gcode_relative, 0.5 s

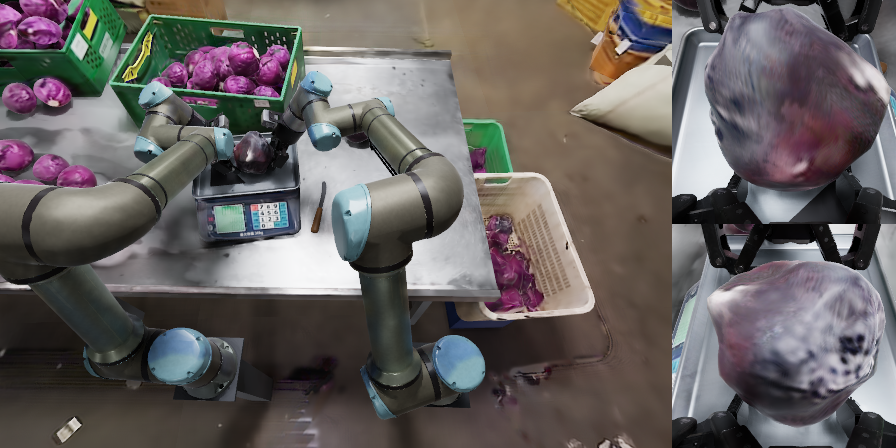R 598 181 153, -8 53 -85, 99 14 0, 74. L 581 281 151, 6 -45 -89, -99 -13 0, 74. Camera -118 -44 1032, 48 1 -87, 3 -100 0

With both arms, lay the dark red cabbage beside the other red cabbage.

T1 G91 G1 X-1.1 Y6.1 Z8.2
T2 G91 G1 X0.8 Y-5.4 Z9.4 A0.0 B0.0 C0.0 S74.2
